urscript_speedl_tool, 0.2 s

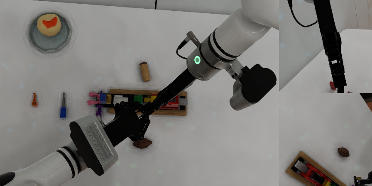R 45 738 138, -45 85 -29, -65 -53 -55, 18. L 16 776 128, 65 52 55, 48 28 -83, 10. Camera 910, 0 98 21, 100 0 0

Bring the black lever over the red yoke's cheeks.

speedl(in_tool([-0.002, 0.002, 0.037, 0.00, 0.00, 0.00]), a=5) # right
rq_move(180) # right
speedl(in_tool([0.002, 0.001, 0.000, 0.00, 0.00, 0.00]), a=5) # left
rq_move(255) # left
